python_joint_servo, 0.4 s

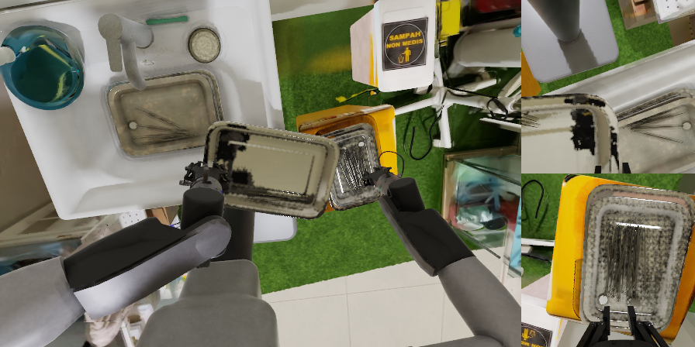R joints 67 84 -125 -97 -99 -40 3, 172 -454 -141, -9 -2 -100, -29 96 0, 21. L joints -117 2 125 -100 -12 -21 -63, 314 -2 98, 5 16 -99, 26 95 17, 26. Camera 508 -149 747, -33 4 -94, -10 -99 -1
right.servo_j([1.178, 1.470, -2.185, -1.700, -1.720, -0.707, 0.059])
right.gripper.move(0.021)
left.servo_j([-2.047, 0.035, 2.185, -1.739, -0.211, -0.358, -1.106])
left.gripper.move(0.026)

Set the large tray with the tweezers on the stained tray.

right.gripper.move(0.020)
left.servo_j([-2.040, 0.032, 2.191, -1.738, -0.206, -0.354, -1.103])
left.gripper.move(0.000)
